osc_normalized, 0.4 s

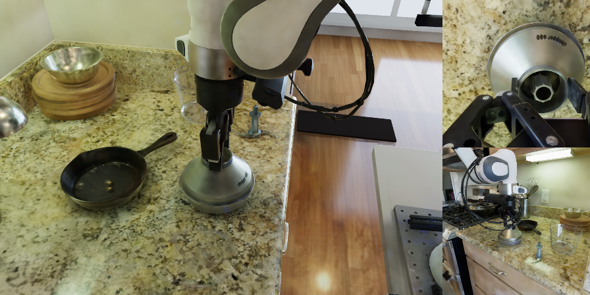R 444 -49 87, 0 0 -100, 0 100 0, 57. Camera 315 467 517, 19 -77 -61, -97 -24 0

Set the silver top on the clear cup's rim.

[0.005, -0.002, 0.042, 0.000, 0.000, 0.000, 0.62]
